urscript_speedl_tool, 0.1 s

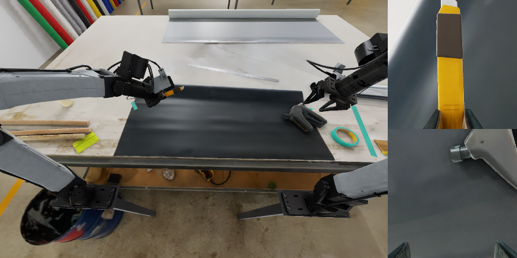R 449 387 372, -22 96 20, 89 28 -37, 62. L -139 421 466, 41 71 57, 43 40 -81, 17. Camera 557, -1 83 56, 100 1 0

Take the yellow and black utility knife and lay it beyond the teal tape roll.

speedl(in_tool([-0.096, -0.243, 0.074, 0.26, -0.03, 0.26]), a=5) # right
rq_move(93) # right
speedl(in_tool([0.149, 0.240, 0.032, 0.41, 0.04, 0.09]), a=5) # left
rq_move(255) # left
